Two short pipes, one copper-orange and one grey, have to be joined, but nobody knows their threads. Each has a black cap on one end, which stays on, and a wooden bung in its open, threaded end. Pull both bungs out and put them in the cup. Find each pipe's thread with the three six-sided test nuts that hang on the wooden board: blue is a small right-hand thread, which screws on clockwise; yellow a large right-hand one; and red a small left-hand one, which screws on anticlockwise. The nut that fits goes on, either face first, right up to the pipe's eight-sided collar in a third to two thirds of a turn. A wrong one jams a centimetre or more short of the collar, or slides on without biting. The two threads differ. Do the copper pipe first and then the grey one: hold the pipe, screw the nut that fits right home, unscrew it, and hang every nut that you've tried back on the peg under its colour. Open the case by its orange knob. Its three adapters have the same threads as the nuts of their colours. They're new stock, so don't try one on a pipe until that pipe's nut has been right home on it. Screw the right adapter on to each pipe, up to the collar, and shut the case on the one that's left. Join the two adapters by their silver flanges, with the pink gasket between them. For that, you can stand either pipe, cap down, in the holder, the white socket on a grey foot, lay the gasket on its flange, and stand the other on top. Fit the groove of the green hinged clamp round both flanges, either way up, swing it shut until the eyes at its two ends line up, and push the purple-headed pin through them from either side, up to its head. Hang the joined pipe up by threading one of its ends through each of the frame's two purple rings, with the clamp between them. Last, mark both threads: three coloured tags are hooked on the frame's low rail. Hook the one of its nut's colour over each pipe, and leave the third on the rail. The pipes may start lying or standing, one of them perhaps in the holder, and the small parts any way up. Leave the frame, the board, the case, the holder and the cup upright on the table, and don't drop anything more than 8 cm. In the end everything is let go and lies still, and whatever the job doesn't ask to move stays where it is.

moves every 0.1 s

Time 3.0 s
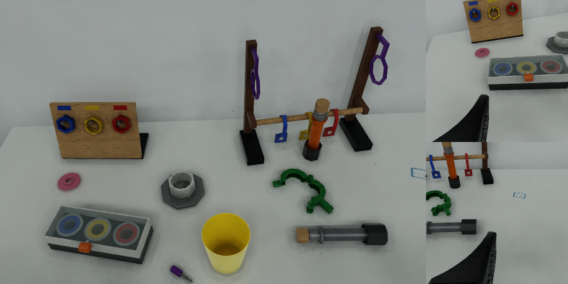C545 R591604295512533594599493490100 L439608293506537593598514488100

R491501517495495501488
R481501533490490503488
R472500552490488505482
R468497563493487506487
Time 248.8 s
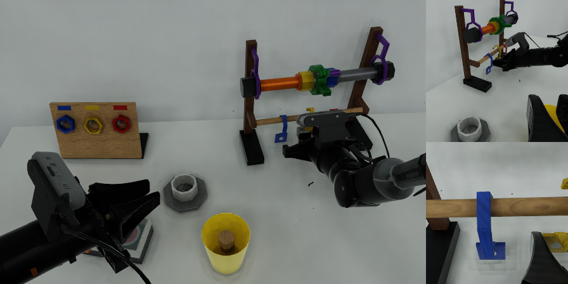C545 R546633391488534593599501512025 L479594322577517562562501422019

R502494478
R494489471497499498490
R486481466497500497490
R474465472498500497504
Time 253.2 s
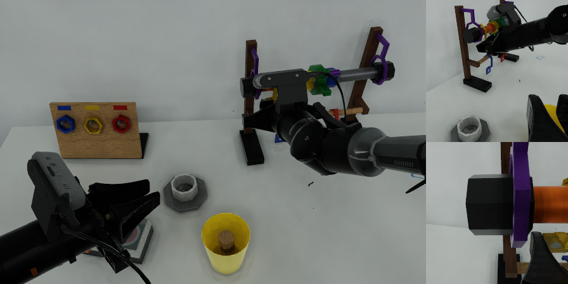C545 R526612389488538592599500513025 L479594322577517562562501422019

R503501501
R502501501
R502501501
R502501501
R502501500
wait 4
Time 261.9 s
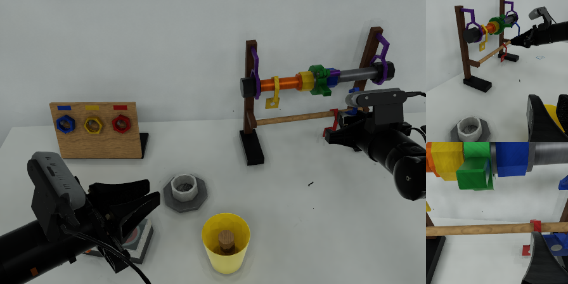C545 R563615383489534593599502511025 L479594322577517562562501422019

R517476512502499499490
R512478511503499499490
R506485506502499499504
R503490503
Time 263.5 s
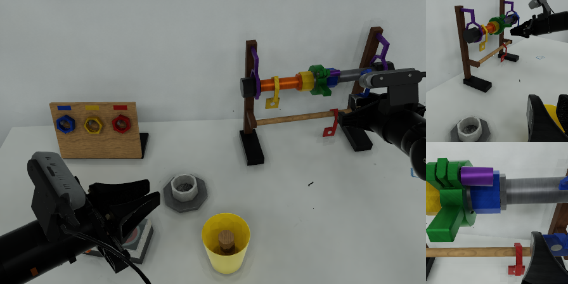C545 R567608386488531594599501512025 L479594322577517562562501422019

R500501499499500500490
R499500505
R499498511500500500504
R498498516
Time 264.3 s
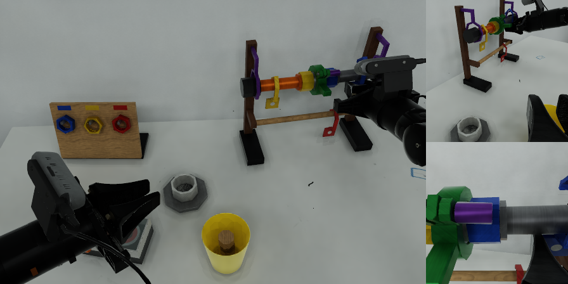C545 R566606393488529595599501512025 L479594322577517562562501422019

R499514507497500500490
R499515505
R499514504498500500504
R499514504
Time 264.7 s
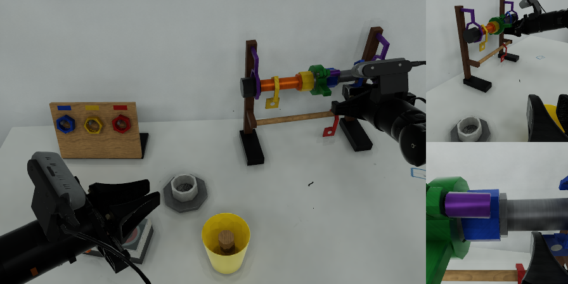C545 R566609394488531594599500512025 L479594322577517562562501422019

R499513504499500500490
R499510504
R500507503500500500504
R500505503
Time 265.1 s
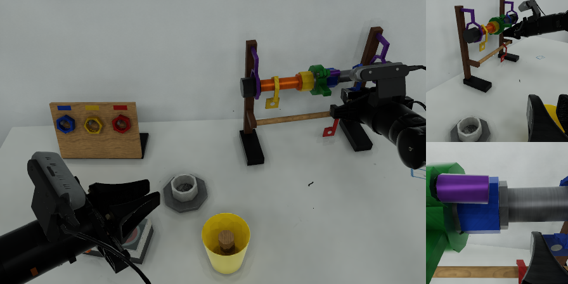C545 R566611394488531594599501512025 L479594322577517562562501422019

R500504503500500500490
R500505503
R500505503499500500504
R500504502
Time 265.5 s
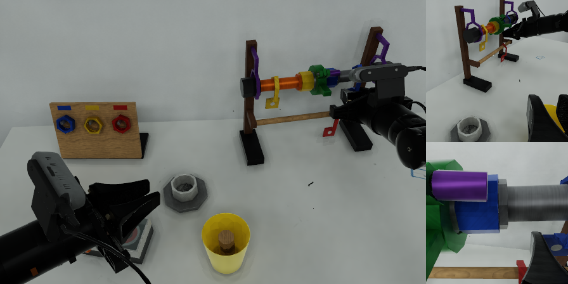C545 R566611395488531594599500512025 L479594322577517562562501422019

R500502501499500500490
R500502500
R500502500499500500504
R500502500
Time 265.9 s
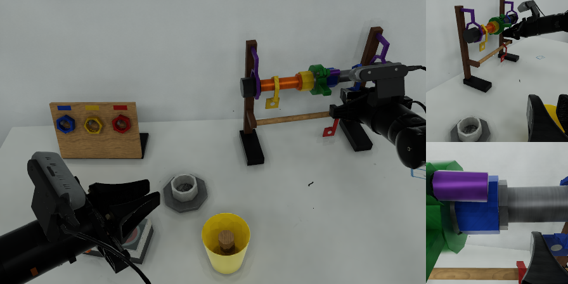C545 R566611395488531594599500512025 L479594322577517562562501422019

R500502500499500500490
R500502500
R500502500499500500504
R500502499
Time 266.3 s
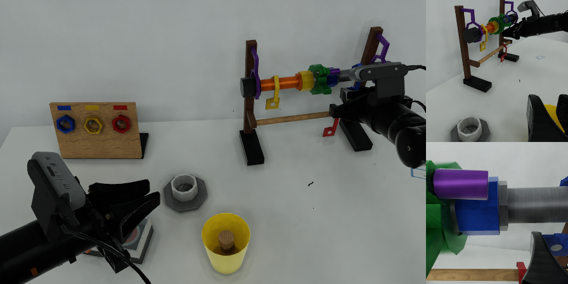C545 R566611395488531594599501512025 L479594322577517562562501422019

R500502499499500500490
R500502499
R500502499
hold
hold
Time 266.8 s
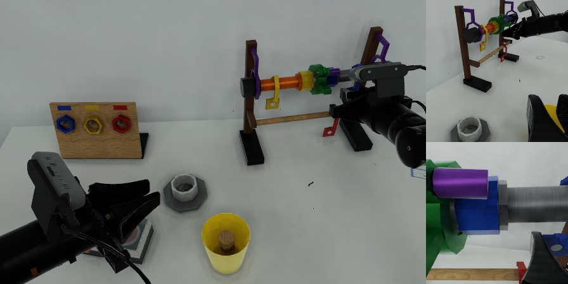C545 R566611395488531594599501512025 L479594322577517562562501422019

L501500500500500500521
R500502498 L500500500500500500521
R500501498500500500514 L500500500500500500510
R500501498500500500507
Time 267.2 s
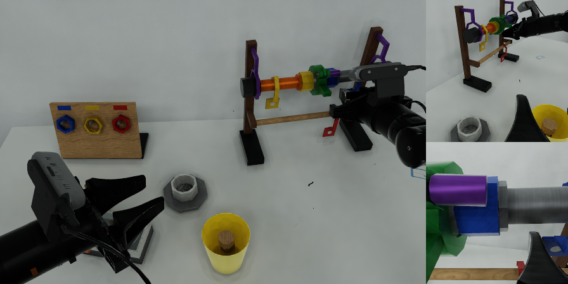C545 R566611395488531594599501512031 L479594322577517562562501422039

hold
hold
hold
hold
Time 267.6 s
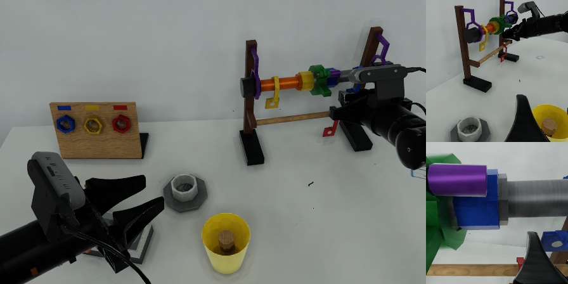C545 R566612394488532594599501512032 L479594322577517562562501422039

R500498500
R500497501501500500510
R500497501501500500510
R500497501501500500505
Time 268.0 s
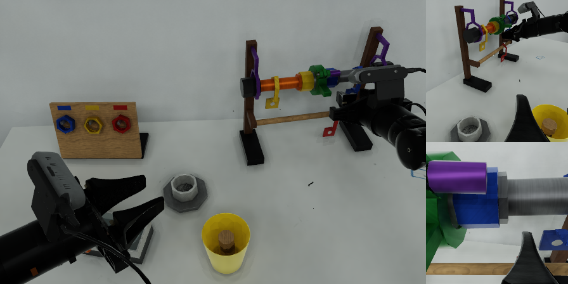C545 R566612394488532594599501512041 L479594322577517562562501422039

R500497501
R500497501
R500497501
R501498492
R502499484
R504498472
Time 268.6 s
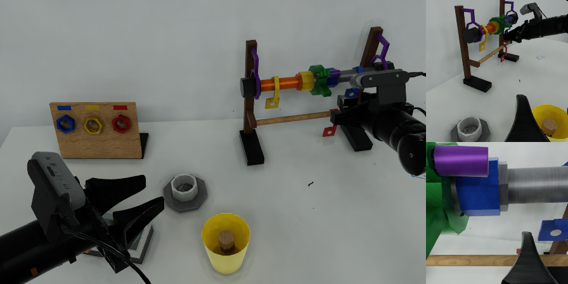C545 R566613391488533594599501512041 L479594322577517562562501422039

R505494465
R506489462
R506486462
R506486467
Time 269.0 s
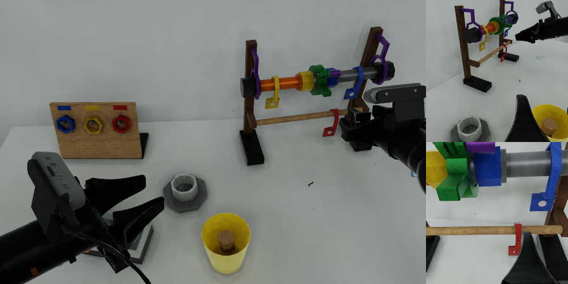C545 R568611379488533594599501512041 L479594322577517562562501422039

R505488472
R504491480
R503492485
R502494491
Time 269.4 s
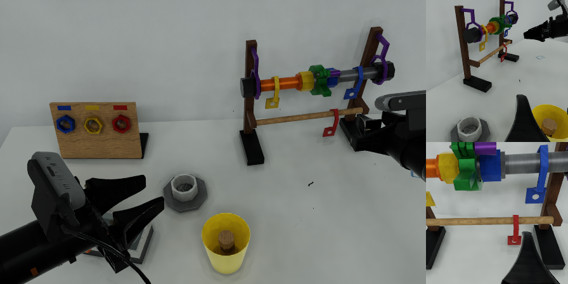C545 R569608372488532594599501512041 L479594322577517562562501422039

R501496495
R501497498
R501497498
R501497499
R501497499
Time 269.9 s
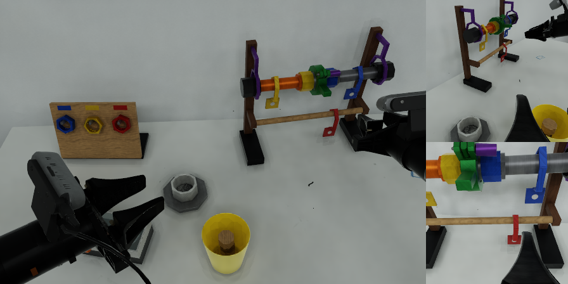C545 R569608371488532594599501512041 L479594322577517562562501422039

R501498499
hold
hold
hold
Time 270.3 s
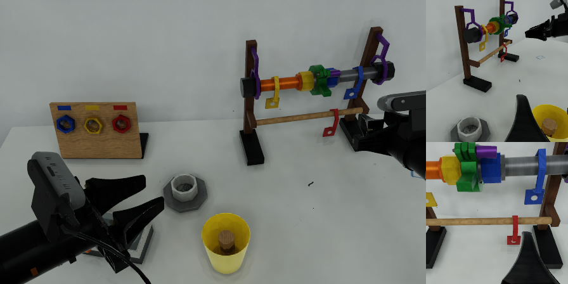C545 R569607371488531594599501512041 L479594322577517562562501422039

hold
hold
hold
hold
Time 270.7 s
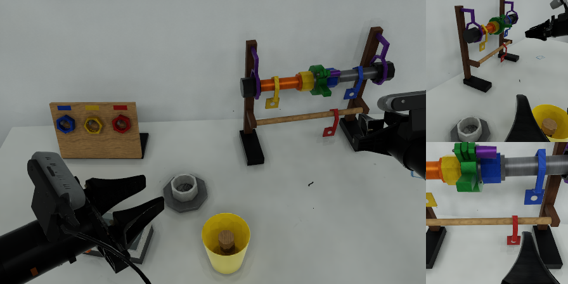C545 R569607371488531594599501512041 L479594322577517562562501422039

hold
hold
hold
hold
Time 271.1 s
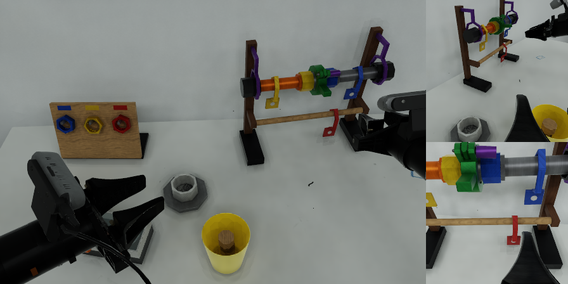C545 R569607371488531594599501512041 L479594322577517562562501422039

hold
hold
hold
hold
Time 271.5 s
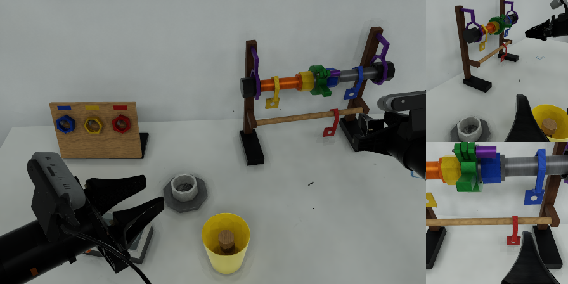C545 R569607371488531594599501512041 L479594322577517562562501422039

done
